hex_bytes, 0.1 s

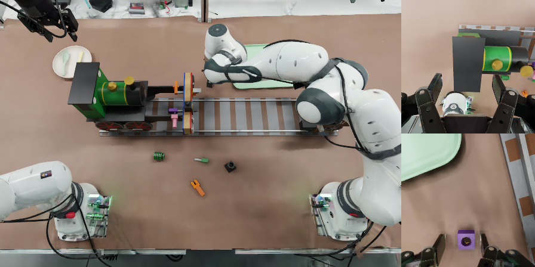R 46 1023 664, -2 100 3, -27 2 -96, 50. L -432 583 535, 0 100 0, 100 0 3, 70. Camera 1039, -1 94 35, 100 1 0

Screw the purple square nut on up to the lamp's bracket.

7FA8007FD8008008006B38008008008008008002DD
